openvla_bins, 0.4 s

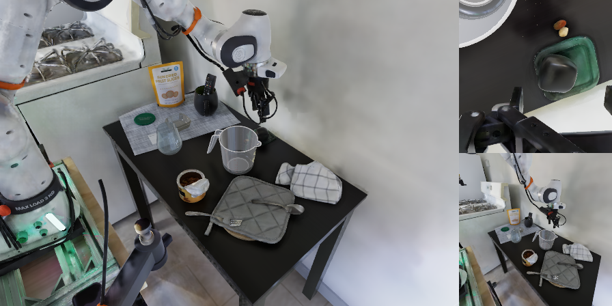R 105 -133 1010, 11 73 67, -27 -63 73, 74. Camera 691, -1 -75 -66

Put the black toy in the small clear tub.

131 146 147 128 149 146 233
